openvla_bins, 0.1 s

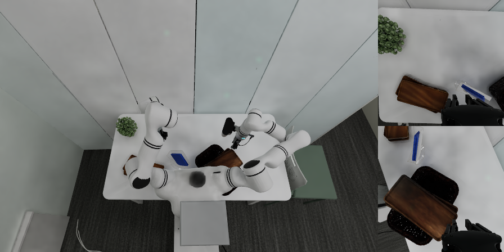R 257 107 1135, -8 43 90, 34 -84 43, 19. L -164 79 1141, 2 54 84, 100 -3 0, 18. Camera 1305, -2 -46 -89

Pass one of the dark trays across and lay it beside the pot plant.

125 131 130 129 119 118 74 128 128 128 128 128 128 74
